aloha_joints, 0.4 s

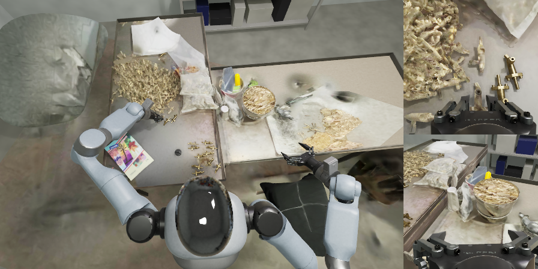R joints -128 50 109 123 50 -34 -51, 305 -441 260, 75 33 -58, 41 -91 1, 103. L joints 139 51 -69 -70 -92 23 22, 632 250 18, 30 -30 -91, -70 -71 0, 28. Camera 17 -1 1219, 37 -1 -93, -5 -100 -1
[2.419, 0.895, -1.212, -1.222, -1.598, 0.408, 0.392, 0.28, -2.235, 0.876, 1.901, 2.144, 0.881, -0.598, -0.898, 1.00]

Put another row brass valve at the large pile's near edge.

[2.392, 0.895, -1.197, -1.236, -1.608, 0.412, 0.394, 0.29, -2.235, 0.876, 1.901, 2.144, 0.881, -0.598, -0.898, 1.00]
